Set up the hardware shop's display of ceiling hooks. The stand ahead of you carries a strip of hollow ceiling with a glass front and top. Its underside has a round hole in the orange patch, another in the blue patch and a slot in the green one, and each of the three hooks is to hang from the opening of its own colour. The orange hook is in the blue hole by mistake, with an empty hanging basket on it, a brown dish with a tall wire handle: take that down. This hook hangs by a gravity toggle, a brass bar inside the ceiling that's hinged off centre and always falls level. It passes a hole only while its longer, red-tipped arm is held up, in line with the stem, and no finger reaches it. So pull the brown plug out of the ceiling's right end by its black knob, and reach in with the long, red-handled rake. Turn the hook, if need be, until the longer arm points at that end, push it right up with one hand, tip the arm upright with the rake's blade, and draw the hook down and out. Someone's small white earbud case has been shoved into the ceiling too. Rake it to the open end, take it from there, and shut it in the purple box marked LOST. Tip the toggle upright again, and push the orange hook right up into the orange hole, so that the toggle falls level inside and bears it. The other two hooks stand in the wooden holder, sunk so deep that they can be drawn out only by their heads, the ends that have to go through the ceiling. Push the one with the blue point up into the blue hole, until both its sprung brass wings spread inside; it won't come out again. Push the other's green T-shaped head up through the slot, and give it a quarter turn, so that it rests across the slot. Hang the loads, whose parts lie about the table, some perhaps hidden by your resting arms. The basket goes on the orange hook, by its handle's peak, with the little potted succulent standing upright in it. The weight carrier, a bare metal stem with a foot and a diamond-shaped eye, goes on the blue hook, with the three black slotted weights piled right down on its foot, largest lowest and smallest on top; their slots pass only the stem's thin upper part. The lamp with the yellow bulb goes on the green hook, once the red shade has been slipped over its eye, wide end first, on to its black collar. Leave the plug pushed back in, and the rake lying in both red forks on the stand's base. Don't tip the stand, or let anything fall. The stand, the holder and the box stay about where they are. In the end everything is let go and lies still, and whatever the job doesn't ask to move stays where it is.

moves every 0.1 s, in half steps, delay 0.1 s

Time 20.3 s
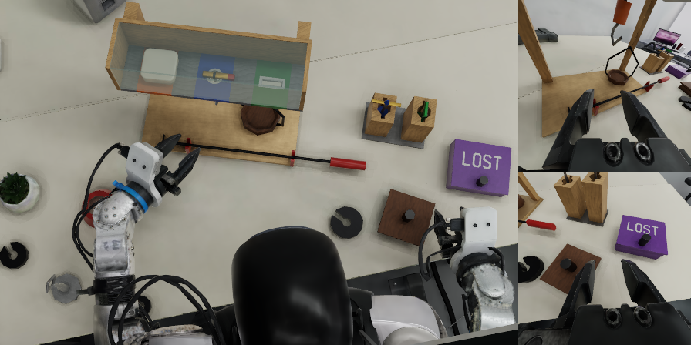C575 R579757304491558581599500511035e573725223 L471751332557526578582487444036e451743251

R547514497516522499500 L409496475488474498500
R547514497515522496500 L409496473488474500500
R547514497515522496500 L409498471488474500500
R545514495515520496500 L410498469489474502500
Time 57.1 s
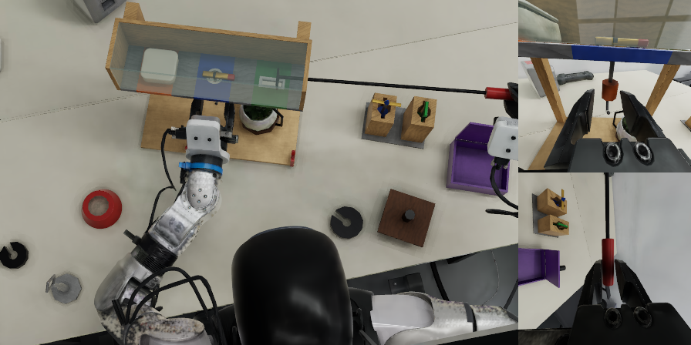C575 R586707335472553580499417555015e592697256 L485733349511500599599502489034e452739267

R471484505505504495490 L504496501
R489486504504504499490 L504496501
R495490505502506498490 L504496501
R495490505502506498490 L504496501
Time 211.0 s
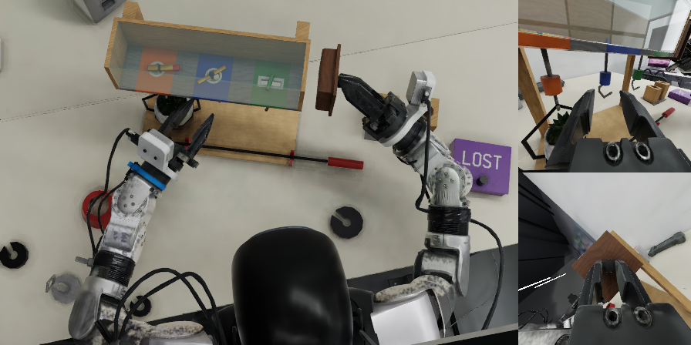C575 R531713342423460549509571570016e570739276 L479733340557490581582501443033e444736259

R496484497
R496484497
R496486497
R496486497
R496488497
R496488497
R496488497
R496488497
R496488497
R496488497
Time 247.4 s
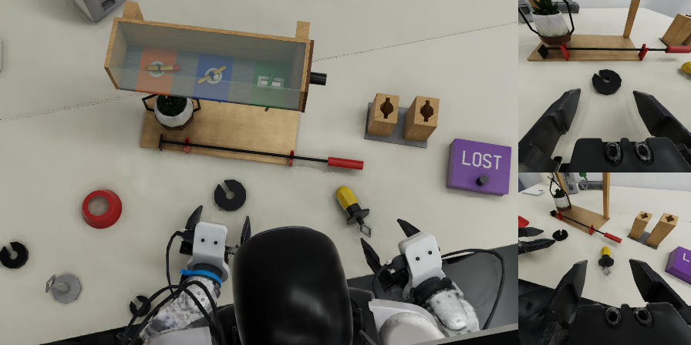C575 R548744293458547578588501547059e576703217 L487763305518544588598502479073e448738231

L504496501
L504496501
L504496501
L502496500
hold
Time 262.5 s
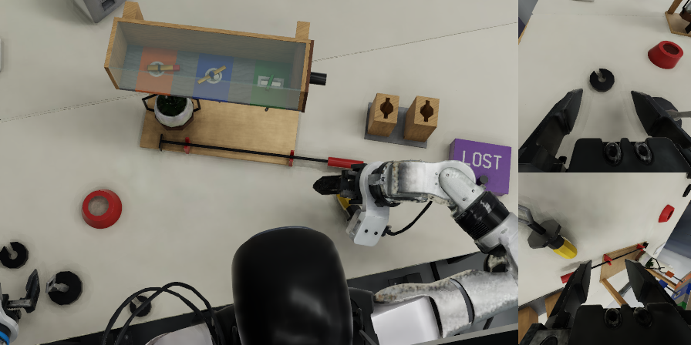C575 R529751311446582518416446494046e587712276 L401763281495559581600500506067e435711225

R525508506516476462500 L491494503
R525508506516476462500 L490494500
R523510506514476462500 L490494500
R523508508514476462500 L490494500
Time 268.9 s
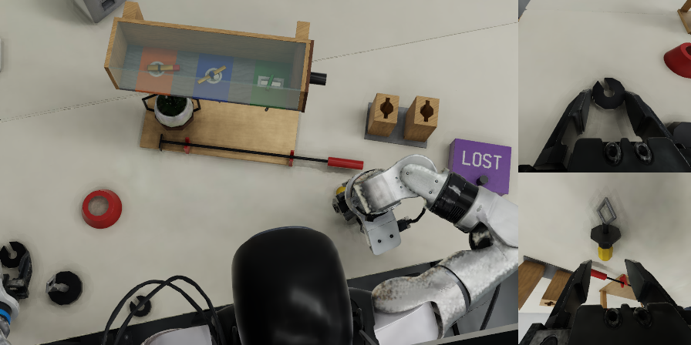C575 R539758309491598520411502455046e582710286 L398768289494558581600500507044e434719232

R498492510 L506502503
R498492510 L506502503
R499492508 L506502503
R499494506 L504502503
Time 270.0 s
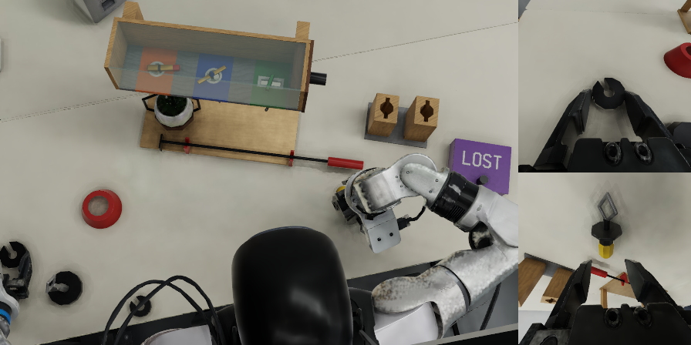C575 R539758310491597522411502455046e582710286 L398768289494558581600500507044e434719232

R499498504 L506502503
R499498504 L506502503
L506502503
L505502505
L504502503
L504502503
L506502501
L504502501
L506474503
L504446503
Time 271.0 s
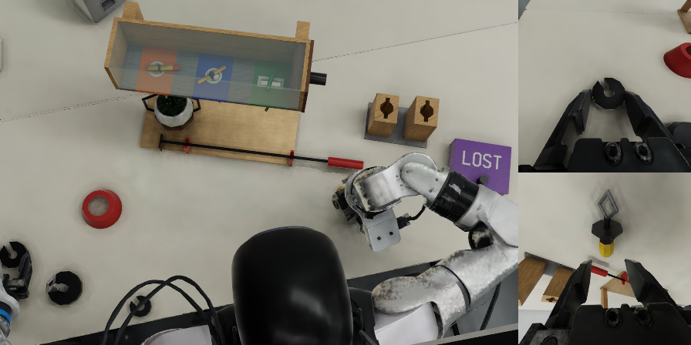C575 R539757310491597522411502455046e582710286 L398768289494559581600500507044e434718231

L516428488504514501490
L527424480510524500490
L536442463512534502490
L541456458514538502490
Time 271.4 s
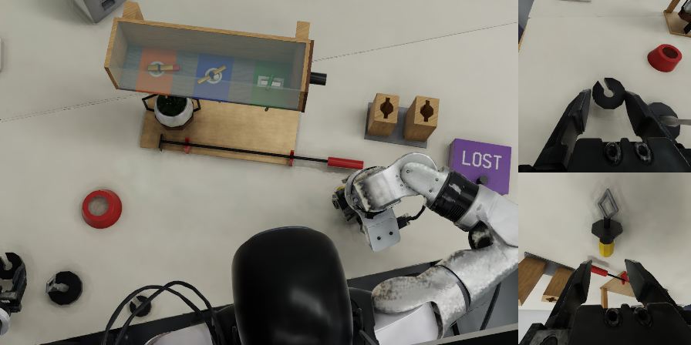C575 R539757310491597522411502455046e582710286 L401759283500561579600501499044e434709227

L532474465512530504490
L536486453503528505490
L543490448499530504490
L534494463500522502490
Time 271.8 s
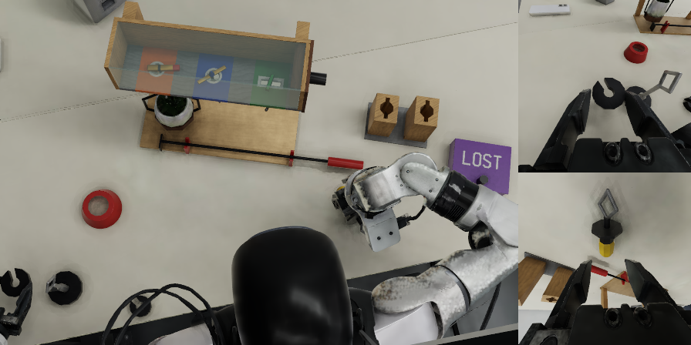C575 R539757310491597522411502455046e582710286 L406755275514558581598502482044e436707223

L539496474502522502490
L543502474500522500490
L547504471498522500490
L540502478500520500490
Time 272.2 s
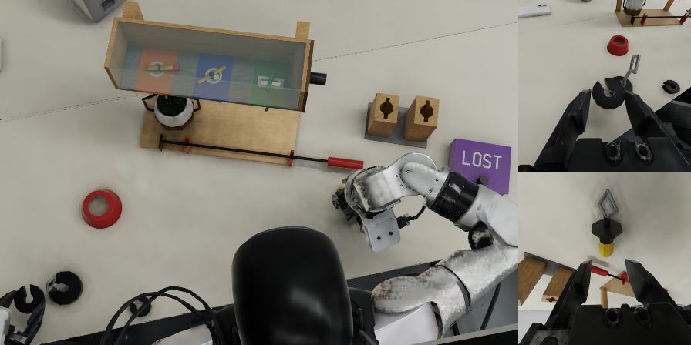C575 R539757310491597522411502455046e582710286 L413754270523558578595503469044e437706220

L535504483500516498490
L530506489500514498490
L526508490498512498490
L524508490498510498490
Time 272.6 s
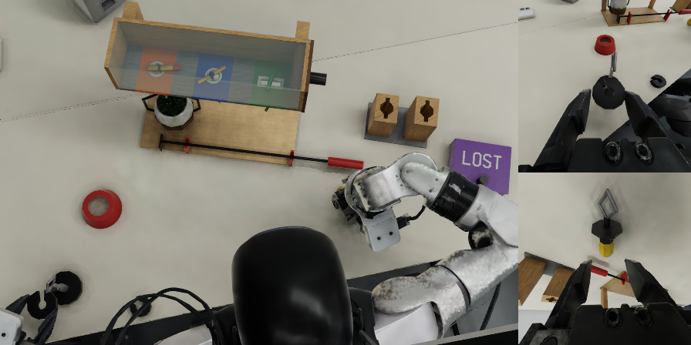C575 R539757310491597522411502455046e582710286 L418754268531557576592503461044e438705219

L524508490498508498490
L524508490498508498490
L524508490498508498490
L516508490498506498490
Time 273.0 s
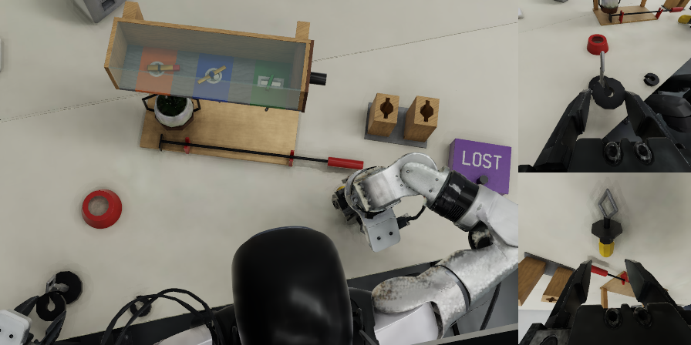C575 R539757310491597522411502455046e582710286 L421755267535557574590502456044e438705218

L511506492
L507506493
L505506495
L505504495
L505504495
L505504495
L505504495
L505504495
L505504495
L505504495
L503504494
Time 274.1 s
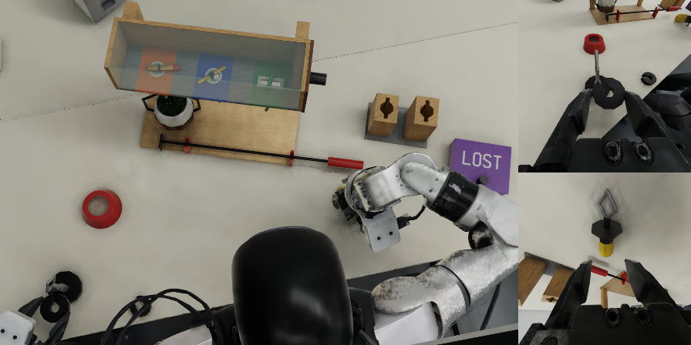C575 R539757310491597522411502455046e582710286 L422755267536557573589502455044e438705218

L503502496
hold
hold
hold
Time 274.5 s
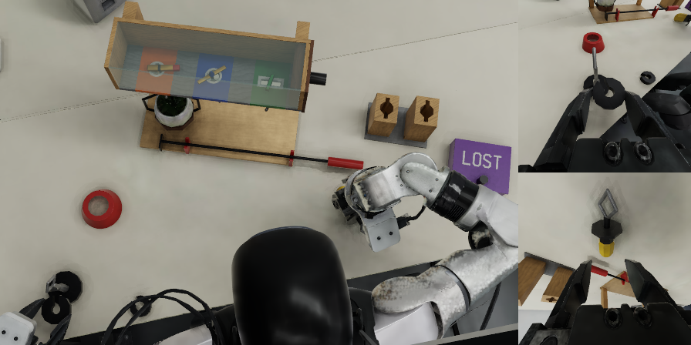C575 R539757310491597522411502455046e582710286 L423755266537558573589501455044e438705218

hold
L496500512
L494500525
L495500534
L495502532
L497502532
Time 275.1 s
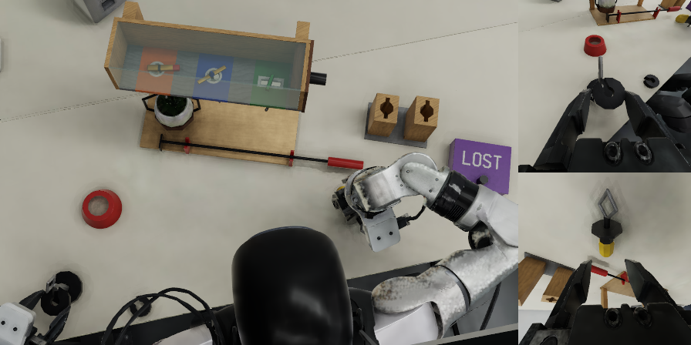C575 R539757310491597522411502455046e582710286 L422755270537558573589501454044e437706220

L497502534
L498508524
L500516514
L499524504
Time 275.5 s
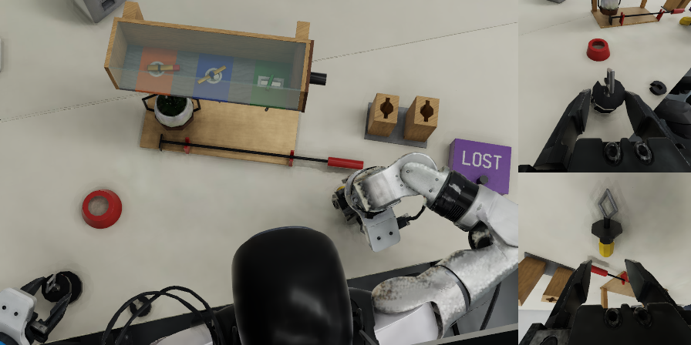C575 R539757310491597522411502455046e582710286 L422756275537557573589501454044e436706222

L498528500
L498528498
L498518498
L498516498
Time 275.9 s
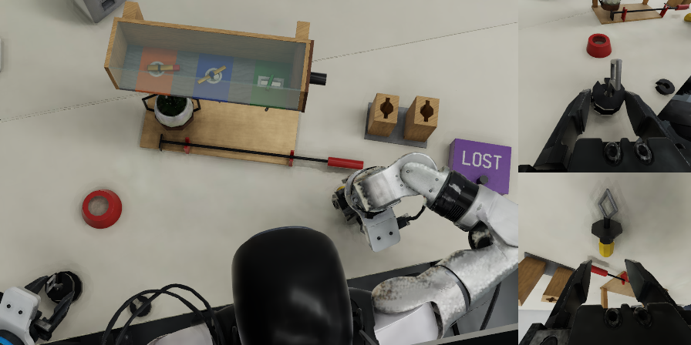C575 R539757310491597522411502455046e582710286 L422760275537557573589501455044e436710223

L500514500
L500516500
L500516500
L500514500
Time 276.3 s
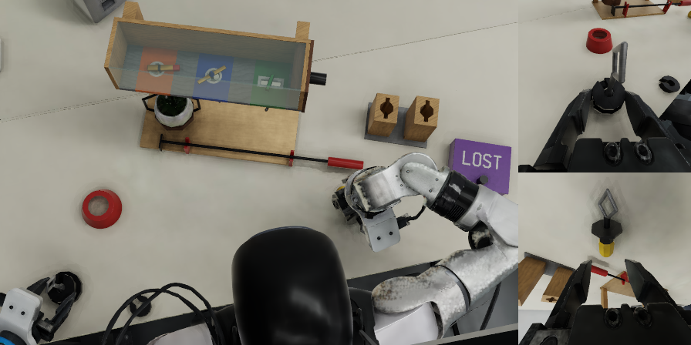C575 R539757310491597522411502455046e582710286 L422763275536557573589501455044e436713223

L500508500
hold
hold
hold
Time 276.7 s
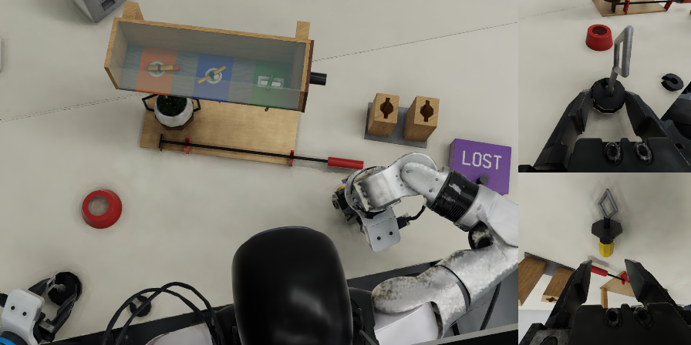C575 R539757310491597522411502455046e582710286 L422764275536558573589501455044e437714223

L500500502500502500515
L500500502500500500515
L500500502500500500513
hold
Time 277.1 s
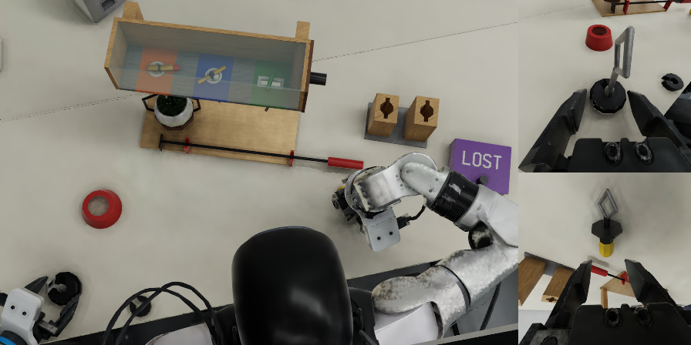C575 R539757310491597522411502455046e582710286 L422764275537558573589501455057e437714223

hold
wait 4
L491482480
L481466456500498500500
L497462455508484501500
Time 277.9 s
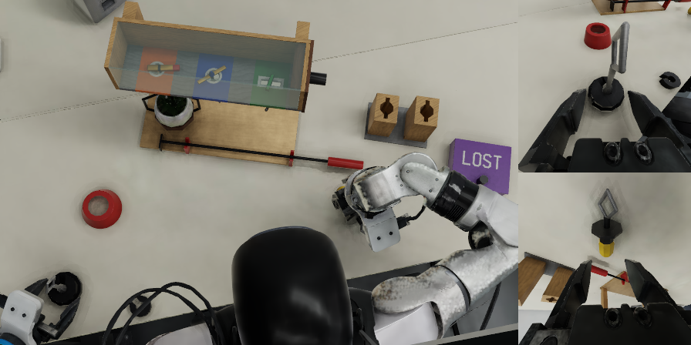C575 R539757310491597522411502455046e582710286 L421763272537559572589500454057e437713222

L517470468516470503500
L549482486520462501500
L557488501524458502500
L566496503518460499500
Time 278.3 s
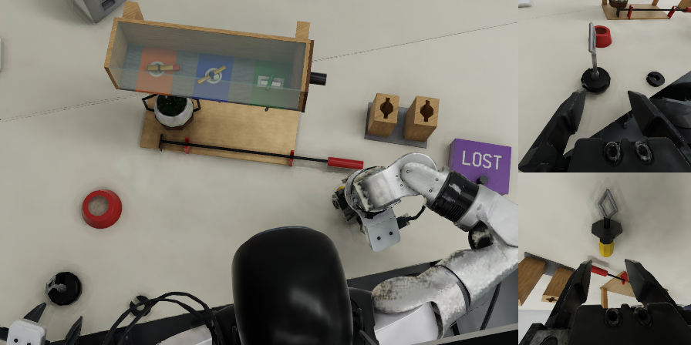C575 R539757310491597522411502455046e582710286 L425760265523555580596502471057e441706214

L571500501514462498500
L574502496509464495500
L574502494509466495500
L575506488507468495500
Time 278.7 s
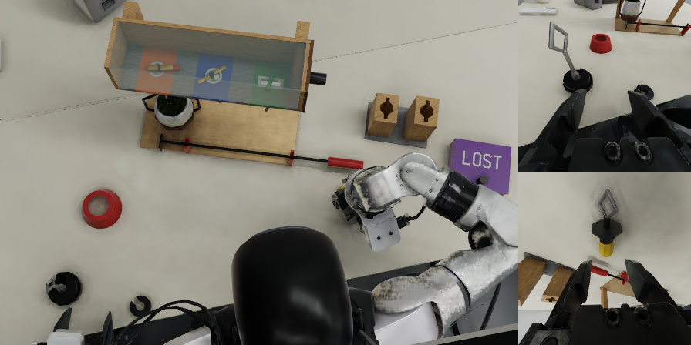C575 R539757310491597522411502455046e582710286 L436760265502548588600503496057e448704206

L570510483505472497500
L564510482503478496500
L553508484502484498500
L545506485502488498500
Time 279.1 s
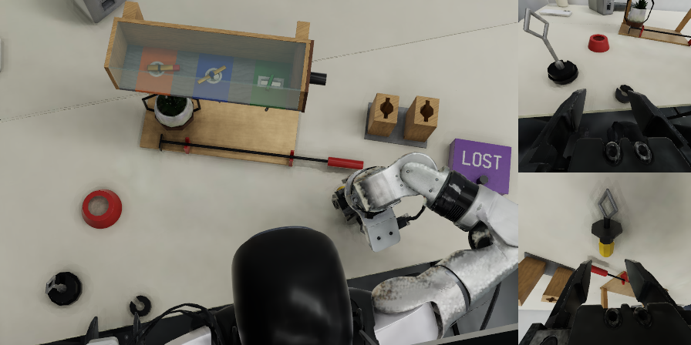C575 R539757310491597522411502455046e582710286 L445761263487544589599502513057e457706201

L539506486500490498500
L534504489500492498500
L530502493503492496500
L528502490503494496500
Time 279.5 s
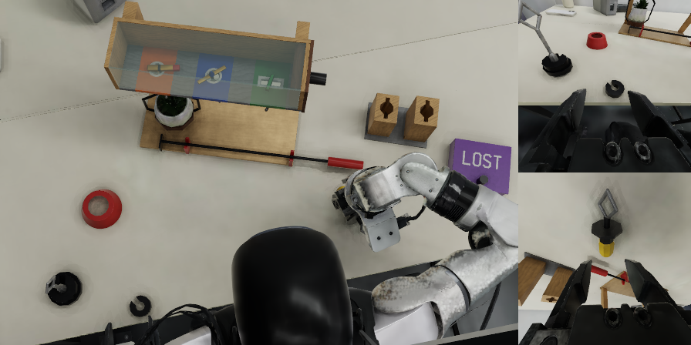C575 R539757310491597522411502455046e582710286 L450762261481543588598502520057e463708199

L526502492503494496500
L526502492500494498500
L521502493500494498500
L517500495
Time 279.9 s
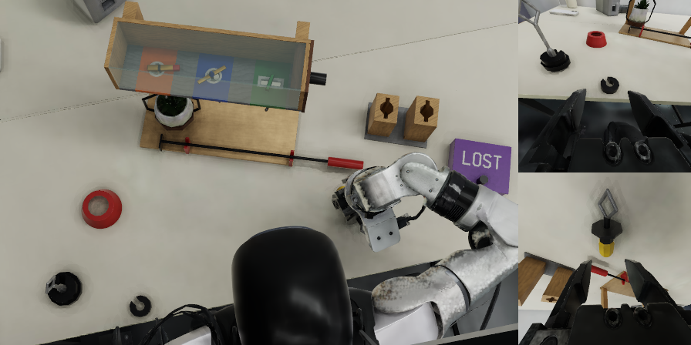C575 R539757310491597522411502455046e582710286 L453763260478542588597502524057e466709198

L513500496
L511498498
L511498498
L511498498
L511498498
L511498498
L511498498
L511498498
L509498497
L509498497
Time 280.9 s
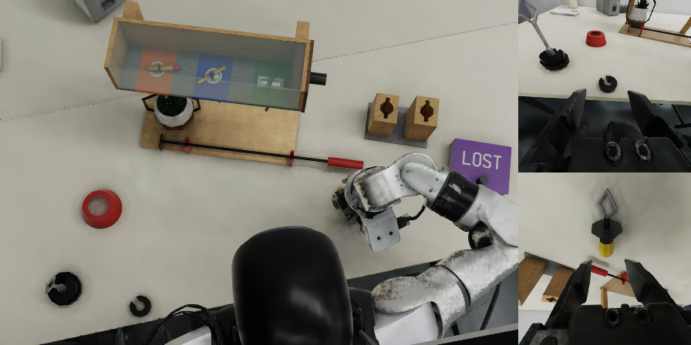C575 R539757310491597522411502455046e582710286 L454763260477542588597502524057e467709197

L507498497
L507498497
L507498497
L507498497
L507498497
L507498497
L506498499
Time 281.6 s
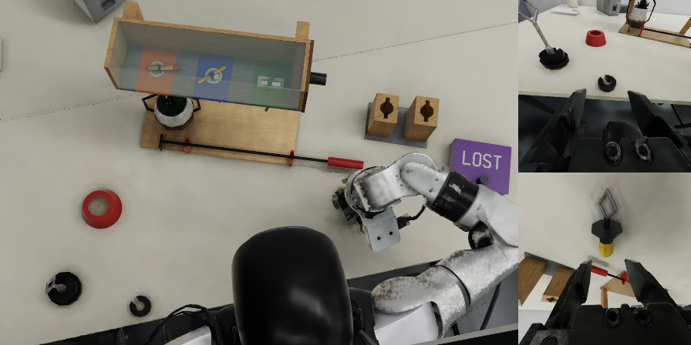C575 R539757310491597522411502455046e582710286 L454763259477542588597502525057e468709197

L504498501
L504500501
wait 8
L498506512
L494514523
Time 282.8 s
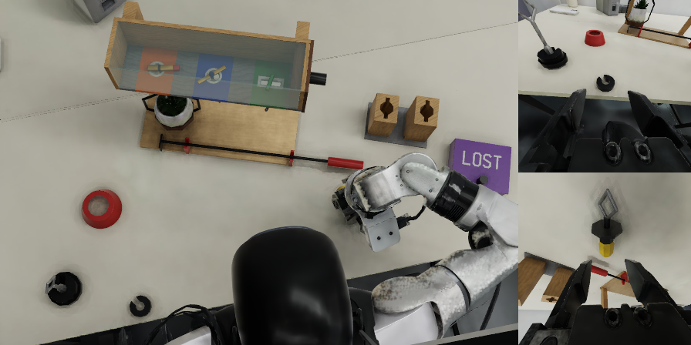C575 R539757310491597522411502455045e582710286 L455763259477542588597501525057e468709197

L495512521
L495512519
L493512519
L492512523
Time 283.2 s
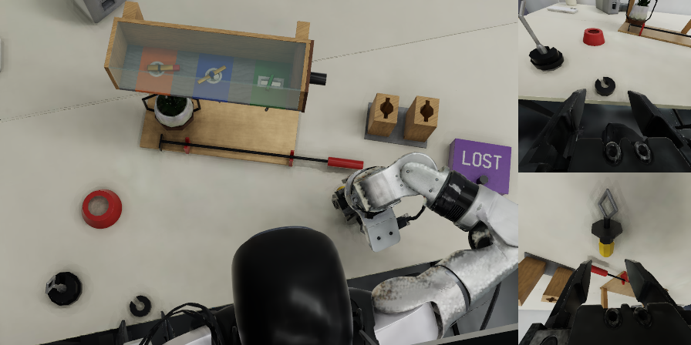C575 R539757310491597522411502455045e582710286 L454765263478542588597501524057e467712198

L494510513
L494508511
L492506511
L492510513
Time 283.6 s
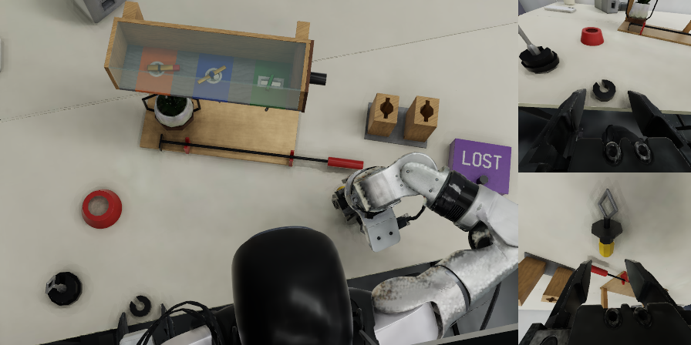C575 R539757310491597522411502455045e582710286 L454767266478542588597501524057e466715199

L492510515
L492508513
L493506507
L495502503
